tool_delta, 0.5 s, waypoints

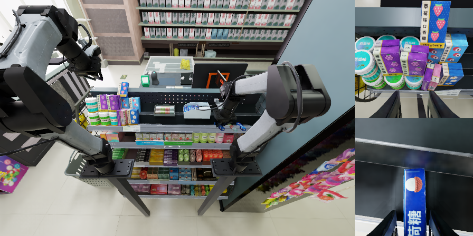R 238 522 473, -8 99 7, 99 7 13, 31. L -343 271 516, -2 88 47, 100 1 2, 26. Camera 559, 1 71 71, 100 -1 0

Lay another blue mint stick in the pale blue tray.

R501502499499500500481 L500500500500500500499
